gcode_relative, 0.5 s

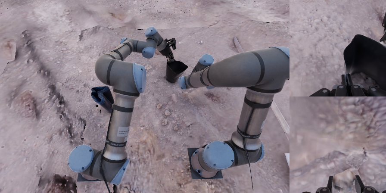R 554 -321 39, 12 10 -99, -12 99 8, 38. L 706 -209 137, -6 -59 -81, -100 8 2, 5. Camera -143 7 1046, 52 1 -86, -2 -100 -2

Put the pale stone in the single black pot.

T1 G91 G1 X36.4 Y17.4 Z143.6 A6.0 B0.3 C3.2 S0.0
T2 G91 G1 X0.0 Y0.0 Z0.0 A0.0 B0.0 C0.0 S0.0
